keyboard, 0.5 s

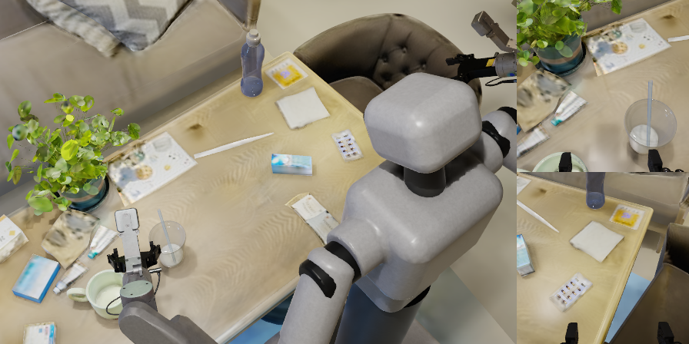R 472 1204 1128, -73 57 39, 46 -1 89, 70. L -269 1261 655, -22 60 77, 97 4 25, 70. Camera 1521, 0 83 56, 100 0 0

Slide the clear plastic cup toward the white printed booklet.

L> d29 f170 w32 k4 e12 l2
